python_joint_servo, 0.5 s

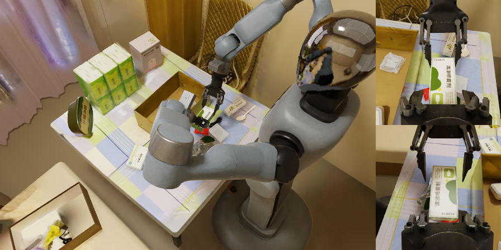R joints -115 -62 69 108 81 -12 -35, 364 15 172, -16 50 -85, 98 16 -9, 53. L joints 100 45 -51 -119 -83 11 30, 357 83 185, 1 -58 -82, -99 -14 8, 77. Camera -27 612 1170, 35 -41 -84, -76 -66 0
right.servo_j([-2.010, -1.090, 1.203, 1.878, 1.416, -0.201, -0.613])
right.gripper.move(0.053)
left.servo_j([1.742, 0.779, -0.885, -2.083, -1.453, 0.191, 0.529])
left.gripper.move(0.077)

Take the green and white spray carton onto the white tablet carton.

right.gripper.move(0.012)
left.servo_j([1.796, 0.787, -0.913, -2.076, -1.445, 0.184, 0.502])
left.gripper.move(0.012)
